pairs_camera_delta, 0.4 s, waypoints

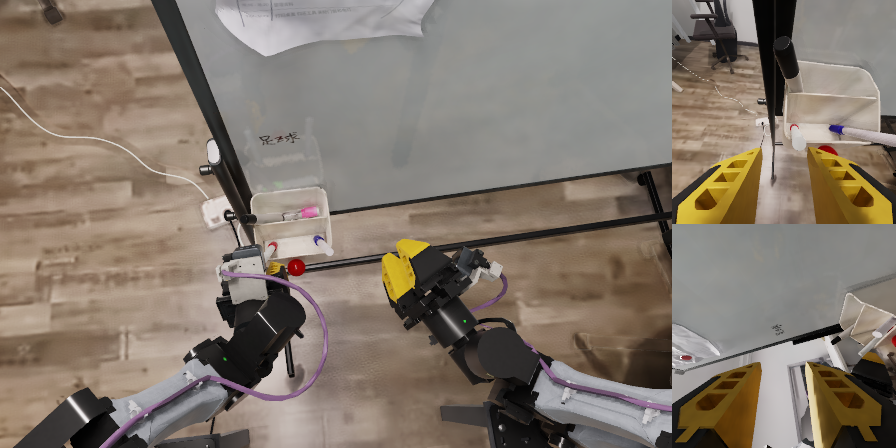R 83 41 800, -60 -78 19, -30 43 85, 40. L -124 75 951, -6 -62 78, 99 -16 -5, 40. Camera 1914, 0 -29 -96

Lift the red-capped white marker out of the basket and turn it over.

R: position x=-1 y=+0 z=-1 rotation rx=+0.0 ry=+0.2 rz=-0.1 grip=+1 | L: position x=+9 y=-19 z=+3 rotation rx=+2.2 ry=+2.3 rz=-0.2 grip=-1
